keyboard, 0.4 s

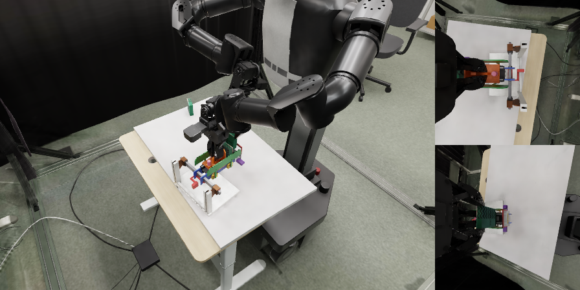R 47 735 816, -20 96 -20, 68 -1 -73, 61. L -9 812 757, -3 100 -2, -68 0 73, 8. Camera 964, 0 70 72, 100 0 0

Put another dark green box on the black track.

R> d1 f1 s1 x41 L> x8
